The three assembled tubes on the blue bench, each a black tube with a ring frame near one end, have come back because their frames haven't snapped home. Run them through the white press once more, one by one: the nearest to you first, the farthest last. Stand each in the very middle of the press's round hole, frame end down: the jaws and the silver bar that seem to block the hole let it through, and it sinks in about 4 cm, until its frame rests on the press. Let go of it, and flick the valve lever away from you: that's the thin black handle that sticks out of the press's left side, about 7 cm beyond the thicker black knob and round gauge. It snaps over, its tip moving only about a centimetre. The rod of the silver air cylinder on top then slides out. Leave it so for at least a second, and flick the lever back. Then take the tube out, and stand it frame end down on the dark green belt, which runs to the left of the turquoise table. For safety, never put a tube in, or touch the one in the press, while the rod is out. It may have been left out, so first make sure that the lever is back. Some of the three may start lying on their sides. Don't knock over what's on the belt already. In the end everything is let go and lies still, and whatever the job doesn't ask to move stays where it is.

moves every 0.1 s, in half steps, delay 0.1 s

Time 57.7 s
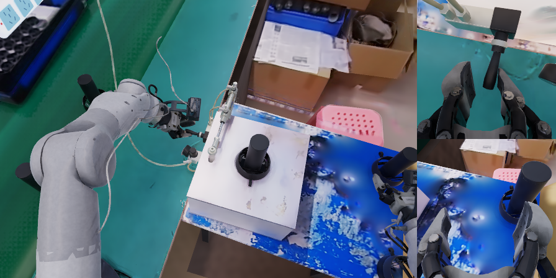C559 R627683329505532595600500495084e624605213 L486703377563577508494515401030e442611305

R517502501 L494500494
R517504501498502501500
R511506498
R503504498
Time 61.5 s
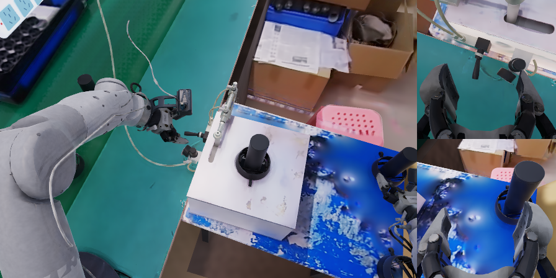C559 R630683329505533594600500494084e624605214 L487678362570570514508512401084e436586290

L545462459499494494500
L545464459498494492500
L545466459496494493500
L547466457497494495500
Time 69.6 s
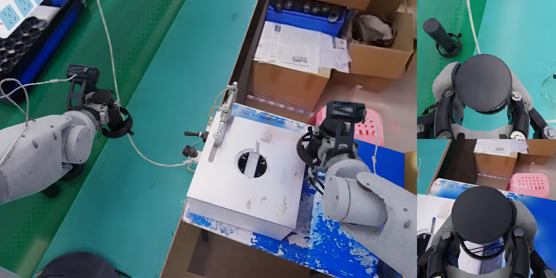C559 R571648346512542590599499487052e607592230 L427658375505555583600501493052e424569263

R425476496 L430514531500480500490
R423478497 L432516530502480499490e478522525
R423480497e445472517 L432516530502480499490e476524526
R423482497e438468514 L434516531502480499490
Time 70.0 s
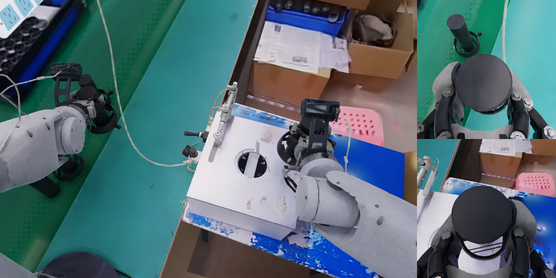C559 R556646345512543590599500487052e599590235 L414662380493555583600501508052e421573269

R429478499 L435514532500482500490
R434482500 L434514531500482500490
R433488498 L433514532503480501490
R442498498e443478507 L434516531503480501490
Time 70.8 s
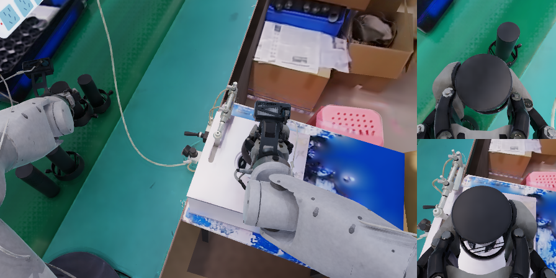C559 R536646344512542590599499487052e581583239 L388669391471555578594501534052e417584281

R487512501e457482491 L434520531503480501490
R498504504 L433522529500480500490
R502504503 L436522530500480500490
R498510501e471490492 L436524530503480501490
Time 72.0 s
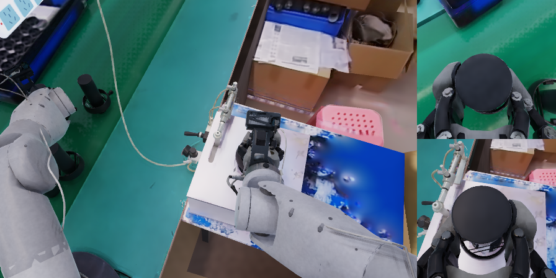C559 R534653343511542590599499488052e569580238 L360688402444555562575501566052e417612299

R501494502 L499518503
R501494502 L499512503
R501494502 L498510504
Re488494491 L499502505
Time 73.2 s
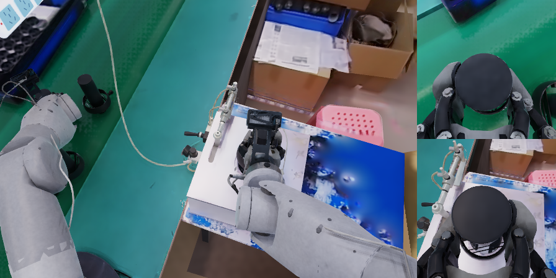C559 R534652344511541590599499488052e568579237 L360694402443554562574501567052e418617301

hold
R500516500 L500502500499498498533
R500530500 L500502500499498498533
R501552497496500498490 L500500500500500500529
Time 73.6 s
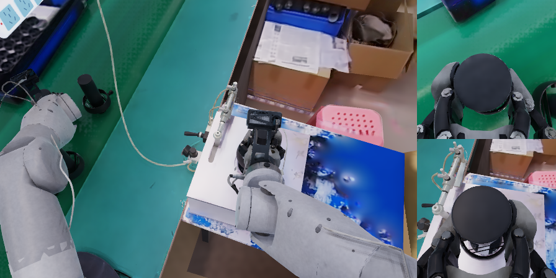C559 R534654344512540591599499488052e567580238 L360695402444555561574501567075e418617300

R501562497 L498496501501500502510
R499556498 L511486487
R501546497e513524532 L522476475
R499530498e517520525 L534466463499504498500
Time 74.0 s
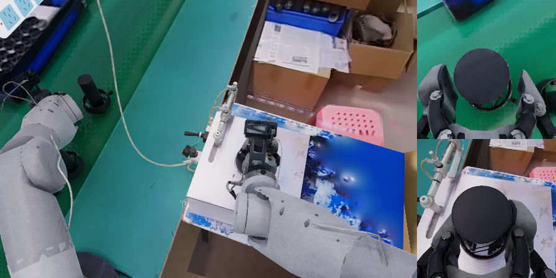C559 R534663344512541590599498488052e566583243 L363693400443554562574501567085e418613299

R499524498 L537462457499508498500
R497510499 L543466460497520502500
R499504498 L551472464496530505500
R500502500500500500534 L557482467496534505500
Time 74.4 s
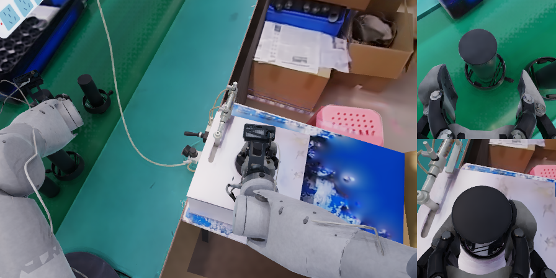C559 R534666344512542590599498488052e568585246 L372686393452554568583504556085e416600293

R500502500500500500534 L561486472495536503500
R500502500500500500530 L564492478493536504460
R499504498500498500511 L560492480494536506460
R496496479 L564494482496536505460
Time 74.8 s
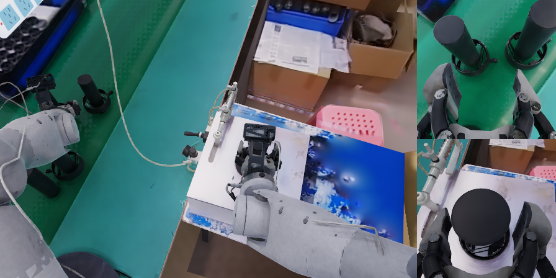C559 R534666344512541590599498488084e568584245 L385684389470556577595509531053e416592287

R498488462 L561496481496536505476
R495472449497498502500 L562498483495536508488
R494464445492496502500 L562498483495536508500
R511460449490494504500 L565498484496536505500e502486487
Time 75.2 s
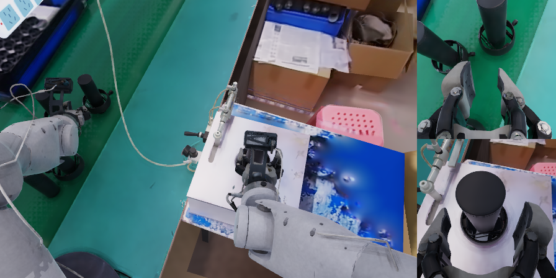C559 R533662335510545589599499489084e572581239 L399684386489558581599514504030e418587285

R528458455493492504500 L563498485496536505500e500488488
R546462465 L564498486496536505500
R556468473 L564500486496536505500
R562474486502502499500 L564498486496536505500
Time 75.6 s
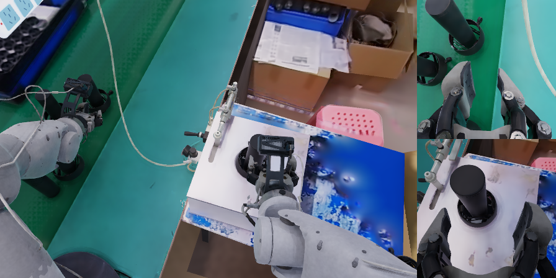C559 R541655327506548588600500493084e581577228 L413684384509560580596517477030e420585284

R565476495503502498500 L564498486497536507500
R561482500504504500500 L564498486497536507500
R558486502504506500500 L564502486494536506500
R547488504 L567502487494538506500
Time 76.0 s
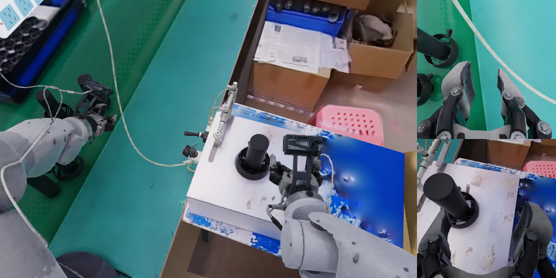C559 R552651327508545589600499491084e587576221 L427684380527564572586519452030e423584284

R541490506503502498500 L568500492497538507500
R534492505 L568502492497536507500
R528494504502502499500 L569504491496536505500
R523494503 L569504491496538505500e505510511
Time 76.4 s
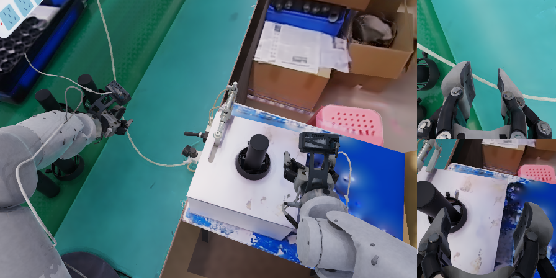C559 R559650328510544589599498490084e590577218 L441685378542567561568520430030e426584286

R520494502503502501500 L568506492496538505500e506512513
R518494503e517506497 L567506494498536504500
R515496502 L566510493498536504500
R513498502 L568512492496538505500
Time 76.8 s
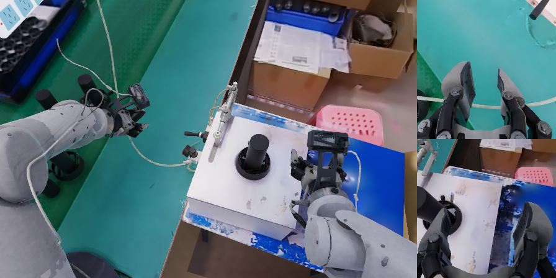C559 R563649329511542590599499489084e592577217 L454687376554570546546520414030e428587290

R514498503502502499500 L567512494497538507500
R514496503 L568514496497538507500
R515496502 L567518494496538505500
R510498501 L565524495496536505500
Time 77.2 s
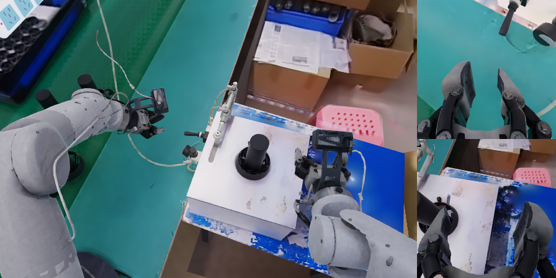C559 R565649329511542590599498488084e593577217 L468690373561574527520519404030e434592295

R504496500 L564528498496536505500
L558534502498532504500
L550540505498528504500
L538540505499516503500
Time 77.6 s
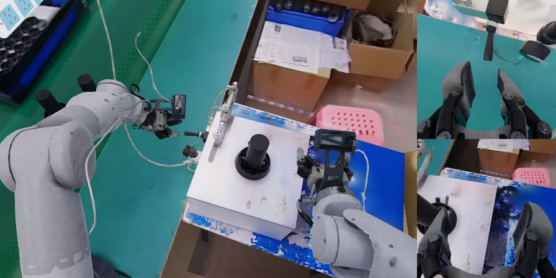C559 R566648329512542590599498488084e593578216 L479696373563577510497516401030e439600301

L532536506
L524530504
L521526504
L514514512
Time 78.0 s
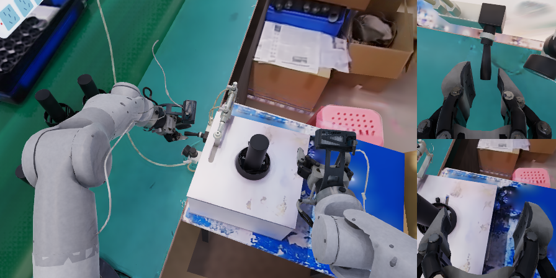C559 R566648329512542590599498488084e593578216 L484702374563577509494516401030e443606304

L509504518
L505500520
L506500517
L507498519
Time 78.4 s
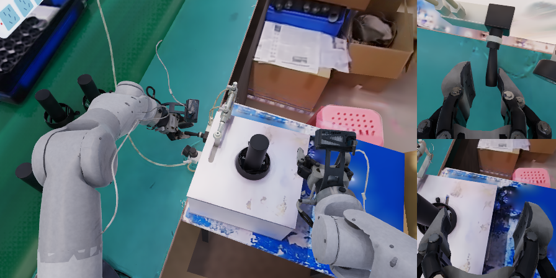C559 R565648329512542590599498488084e593578216 L485703376563577508494515401030e444610305

L507496519
L507496515
L506496510
L505494504
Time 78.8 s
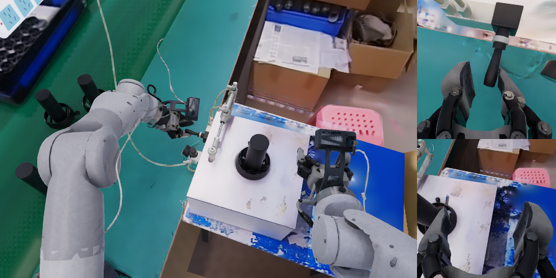C559 R566648329512542590599498488084e593578216 L485704378563577508494515401031e445611305

L502494496
L502494499
L499494494
L495498491
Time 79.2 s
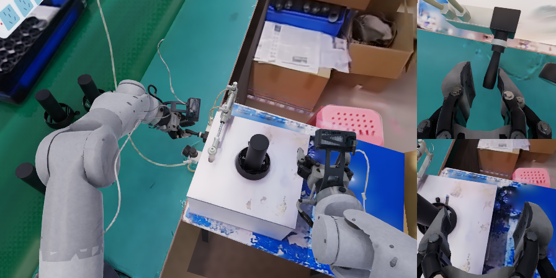C559 R566648329512542590599498488084e593578216 L486703377563577509494516402030e445610305

L496498493
L496500498
hold
L497500502
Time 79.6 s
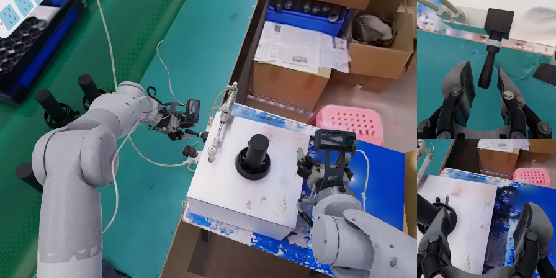C559 R566648329512542590599498488084e593578216 L486703375563577509494516402030e444609305

L496500505
L496500505
hold
hold
hold
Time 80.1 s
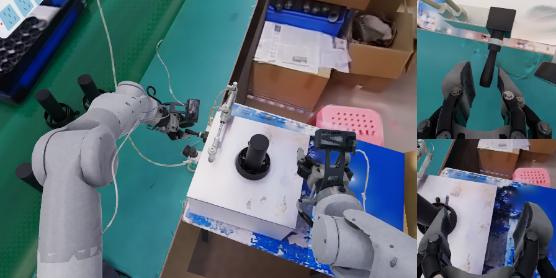C559 R566648329512542590599498488085e593578216 L486703376563577509494517402030e444608304

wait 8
L496500490
L494500483
L496500482
L498498482
L496502479
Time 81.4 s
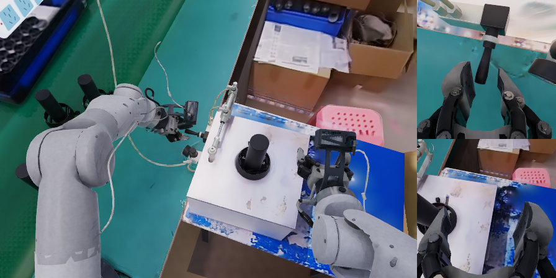C559 R566648329512542590599498488085e593578216 L484703374563577510495518402030e443606304

L498502478
L501502486
L502500492
L503502498
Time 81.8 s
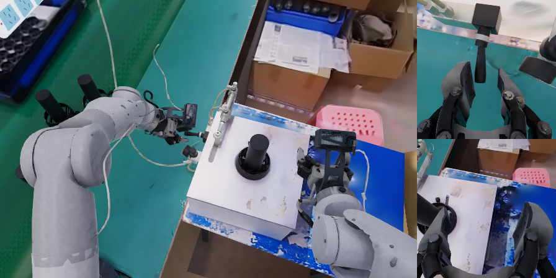C559 R566648329512542590599498488085e593578216 L484702372563577510495518402031e443605303

L505502504
L491486505
L480468505
L474438500499494494500
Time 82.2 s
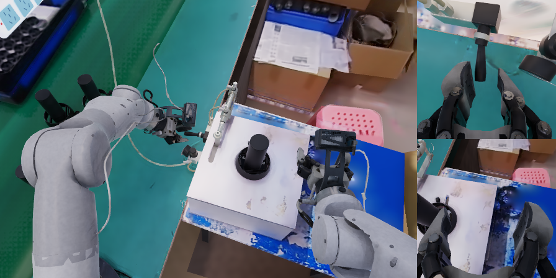C559 R566648329512542590599498488085e593578216 L482700372563577509494516401030e441603302

L478422490498490492500
L500418474496488490540
L522422463495490489540
L535436458495492489540
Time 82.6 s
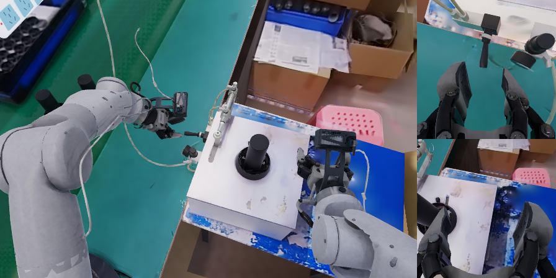C559 R566648329512542590599498488085e593578216 L481686368567573512503513401062e438593296

L539448460498492492523
L543456460498494492511
L545456459498494492500
L545460459499494494500
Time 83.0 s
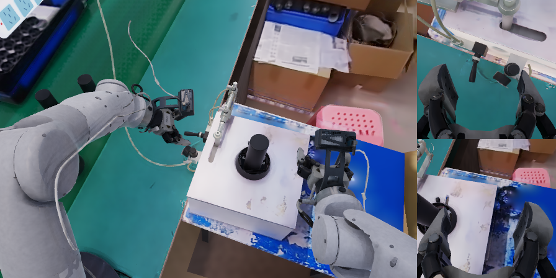C559 R566648329512542590599498488085e593578216 L489676361571569514510511401084e439583289

L547460457499494494500
L549462458498494492500
L549464458498496492500
L551466457499496494500
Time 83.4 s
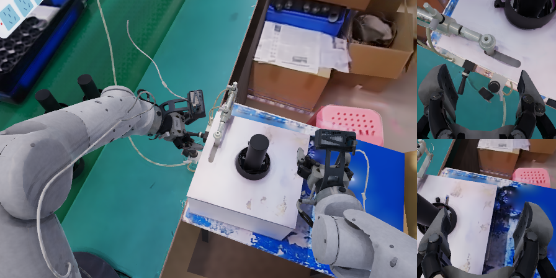C559 R566648329512542590599498488085e593578216 L499668352574565517516508402084e441576281

L552466459499494494500
L554466458498494492500e501474464
L554468458498494492500e500476465
L558468457499494491500
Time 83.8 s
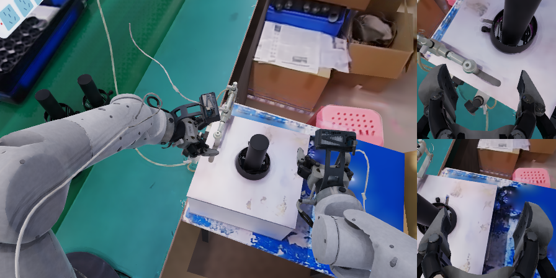C559 R566648329512542590599498488085e593578216 L508663346576561520521505402084e444571276

L558472457500496493500
L560478461498496492500
L564484466498494492500
L562500479499494494500
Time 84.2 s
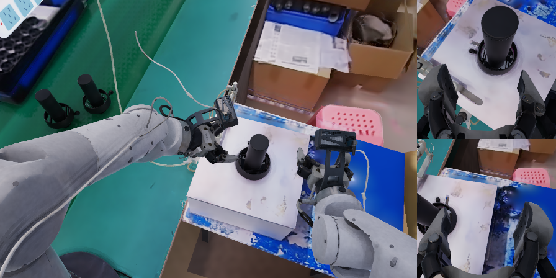C559 R566648329512542590599498488085e593578216 L520658339579557524527502404084e447569271

L560512487499494494500
L547522497
L539524499
L530520507
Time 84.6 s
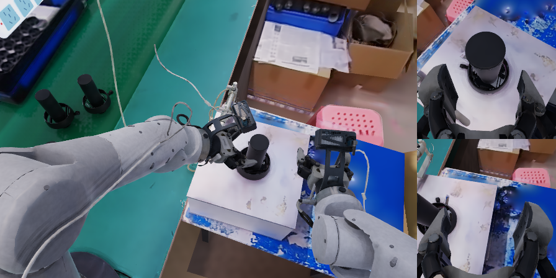C559 R566648329512542590599498488085e593578216 L529661339580555526530501405084e452569273

L526518505
L522514505
L521512504
L518510503e503508512
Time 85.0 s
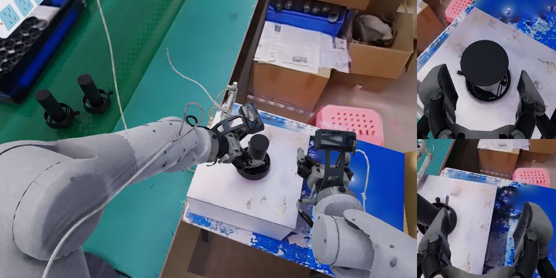C559 R566648329512542590599498488085e593578216 L533664340580555525530501405084e455572276

L514508501e502508511
L514506501
L514508503
L515510502
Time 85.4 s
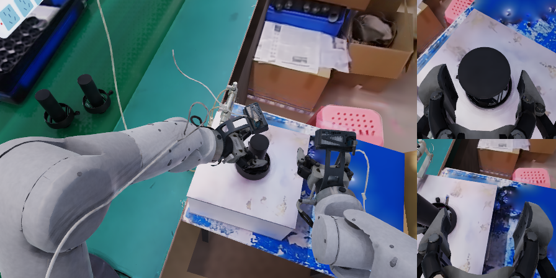C559 R566648329512542590599498488085e593578216 L535665341580555525530501404084e456573277

L514508501
L509504499
L504502500
hold
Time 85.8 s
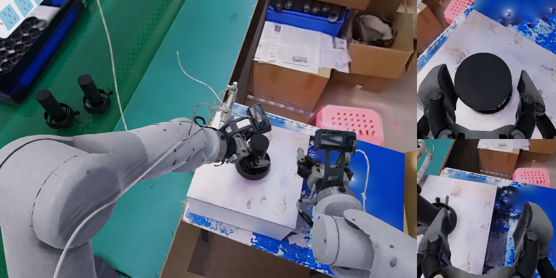C559 R566648329512542590599498488085e593578216 L537666341580554525530501404084e458574278

hold
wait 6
L502500499500500500460
L500500500500500500460
L500500500500500500460
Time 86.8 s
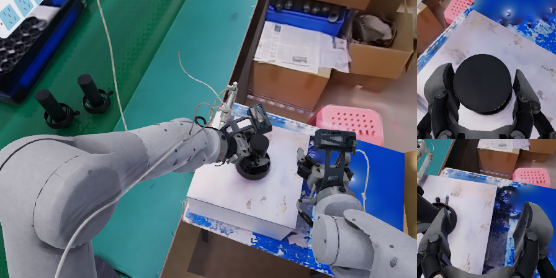C559 R566648329512542590599498488085e593578216 L537666341580555525529501404053e458574278

L500500500500500500460
L500500500500500500460
L500500500500500500460
L500500500500500500460
